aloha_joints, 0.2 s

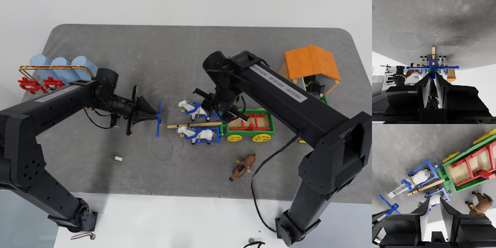R joints 33 109 94 -70 -6 62, 313 -86 115, -1 14 -99, -49 -86 -11, 23. L joints -8 103 64 -37 53 -106, 324 108 98, 1 -81 -58, 100 2 0, 11. Camera 3 -16 717, 43 3 -90, 3 -100 -2
[-0.138, 1.793, 1.117, -0.645, 0.932, -1.847, 0.12, 0.573, 1.910, 1.648, -1.214, -0.112, 1.083, 0.25]

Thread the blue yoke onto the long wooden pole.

[-0.138, 1.794, 1.117, -0.645, 0.932, -1.847, 0.00, 0.577, 1.933, 1.668, -1.232, -0.069, 1.286, 0.21]
